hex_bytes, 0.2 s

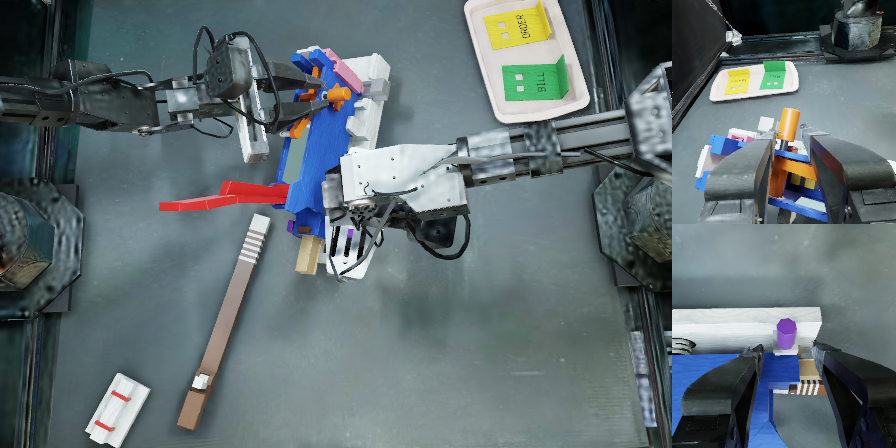R 10 775 187, 0 100 2, -19 2 -98, 34. L -27 720 350, 96 20 19, 18 7 -98, 15. Camera 874, -1 97 24, 100 1 0

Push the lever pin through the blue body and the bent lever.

7FE80185C8008008006FE8097FD806800800800BE9
